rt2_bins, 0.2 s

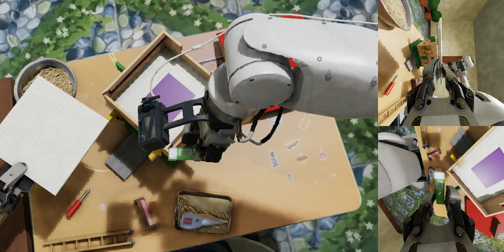R 313 -28 184, -24 33 -91, 96 -6 -27, 21. L 332 266 167, 75 -66 0, 0 0 100, 5. Camera 164 8 949, 25 -4 -97, -14 -99 0

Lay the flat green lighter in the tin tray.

0 107 126 94 104 108 120 237 128 128 128 128 128 128 255
